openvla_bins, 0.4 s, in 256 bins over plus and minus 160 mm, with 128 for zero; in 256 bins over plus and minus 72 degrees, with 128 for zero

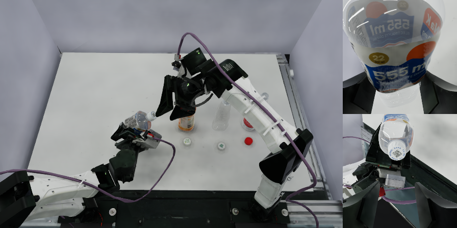R -16 -3 776, -68 31 66, 73 21 65, 54. L -150 54 896, 10 -80 59, 69 48 54, 59. Camera 958, 0 -51 -86

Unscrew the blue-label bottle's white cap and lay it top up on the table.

128 128 128 128 128 128 148 127 128 128 128 128 128 49
